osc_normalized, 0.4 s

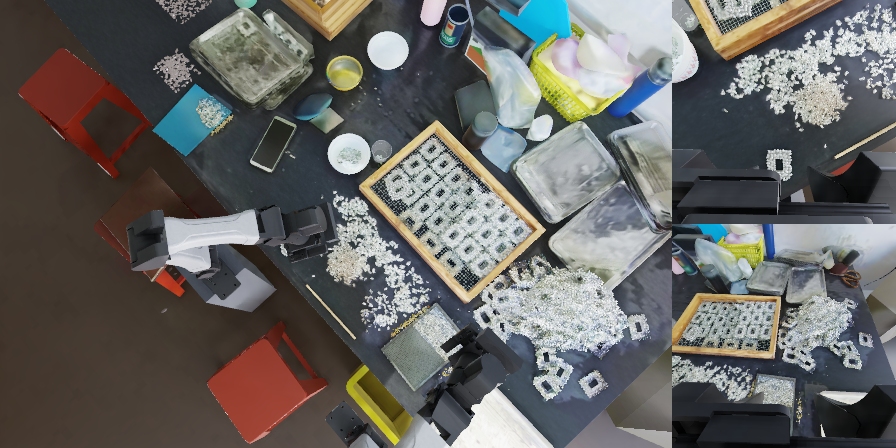R 336 -300 215, 74 2 -67, 3 -100 1, 74. L 223 173 76, 31 -17 -94, -49 -87 0, 70. Camera 141 -60 1320, 15 16 -98, 73 -68 0

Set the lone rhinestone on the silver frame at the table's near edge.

[0.000, 0.000, 0.000, 0.000, 0.000, 0.000, -1.00, -0.036, -0.287, -0.022, 0.079, 0.156, -0.011, 0.58]
